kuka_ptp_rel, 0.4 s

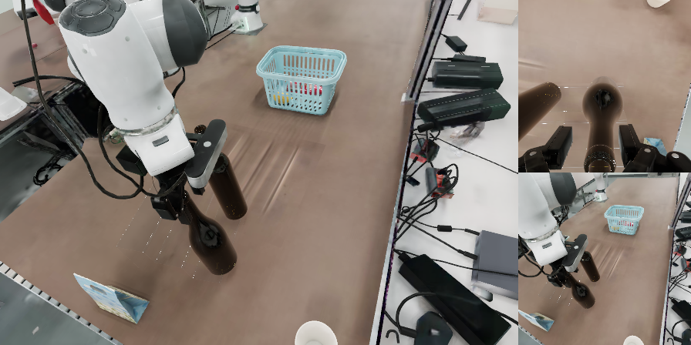R joints -14 31 -28 -74 14 102 -51, 586 -395 286, 0 1 -100, 19 -98 -1, 51. Camera 888 -614 742, -34 56 -75, 91 41 -11

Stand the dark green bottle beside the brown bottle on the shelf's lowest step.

PTP_REL {A1 -2.37, A2 1.49, A3 0.00, A4 13.54, A5 0.05, A6 -11.55, A7 0.84}
GRIP(63.2)
